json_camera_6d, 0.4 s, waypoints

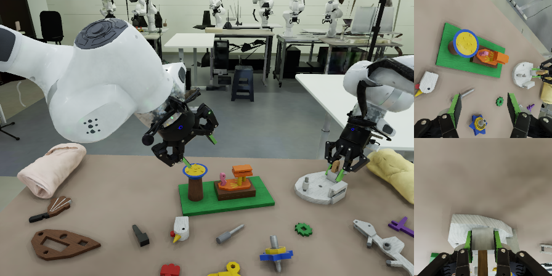R 396 114 896, -41 90 13, 58 37 -72, 32. L -17 29 645, 34 47 81, 75 -66 6, 70. Camera 541, 0 -89 -45
{"right": {"position": [0.396, 0.114, 0.896], "rotation": [0.701, 0.223, 0.677, 0.582, 0.369, -0.724], "gripper": 0.032}, "left": {"position": [-0.017, 0.029, 0.645], "rotation": [-0.563, -0.587, 0.582, 0.751, -0.657, 0.064], "gripper": 0.070}}

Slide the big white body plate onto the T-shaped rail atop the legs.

{"right": {"position": [0.396, 0.105, 0.892], "rotation": [0.701, 0.222, 0.677, 0.583, 0.369, -0.724], "gripper": 0.000}, "left": {"position": [-0.017, 0.029, 0.645], "rotation": [-0.563, -0.587, 0.582, 0.751, -0.657, 0.064], "gripper": 0.070}}
